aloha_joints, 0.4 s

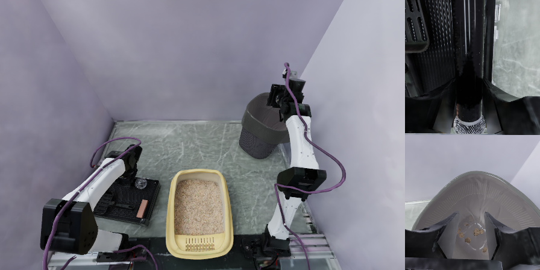R joints -8 121 136 -35 0 -1, 586 -389 356, 93 -13 -34, -13 -99 0, 43. L joints -7 88 63 -62 -32 -85, 272 334 103, 11 52 -85, 98 -20 0, 38. Camera -50 -2 858, 63 -4 -78, -3 -100 3
[-0.117, 1.532, 1.098, -1.089, -0.562, -1.482, 0.44, -0.136, 2.111, 2.374, -0.620, 0.002, -0.010, 0.50]

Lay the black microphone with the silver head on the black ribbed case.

[-0.099, 1.532, 1.021, -1.024, -0.613, -1.489, 0.00, -0.136, 2.111, 2.374, -0.620, 0.002, -0.010, 0.49]
